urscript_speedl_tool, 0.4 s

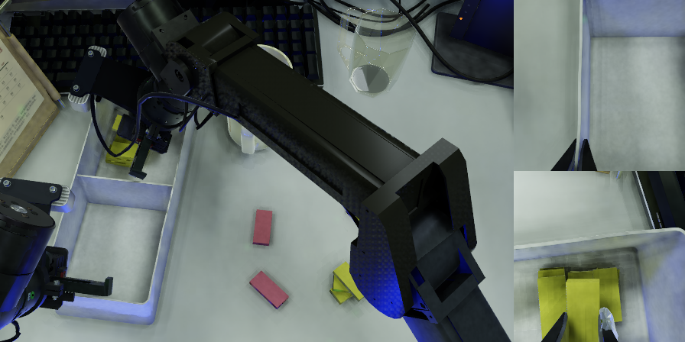R -120 657 451, -44 87 24, 24 -14 96, 19. L -196 651 264, 7 83 56, 99 0 -13, 2. Camera 711, 4 86 51, 100 -4 0

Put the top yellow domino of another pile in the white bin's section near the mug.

speedl(in_tool([-0.005, -0.002, 0.015, 0.00, 0.00, 0.00]), a=5) # right
rq_move(234) # right
speedl(in_tool([0.000, 0.000, 0.000, 0.00, 0.00, 0.00]), a=5) # left
rq_move(254) # left
